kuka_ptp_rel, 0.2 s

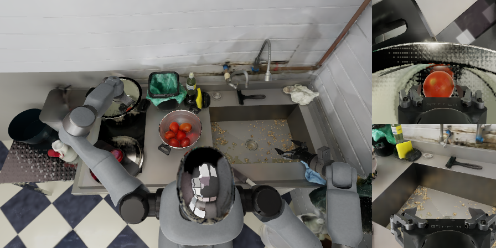R joints -143 47 110 122 55 -32 -49, 299 -450 168, 73 34 -60, 40 -92 -4, 102. L joints 131 49 -60 -66 -21 -27 52, 605 381 43, 13 -6 -99, -76 64 -13, 71. Camera -119 42 1150, 49 0 -87, -3 -100 -1

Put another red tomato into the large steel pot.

L: PTP_REL {A1 -4.59, A2 -0.95, A3 -0.01, A4 -1.41, A5 -2.23, A6 0.57, A7 4.06}
L: GRIP(71.7)
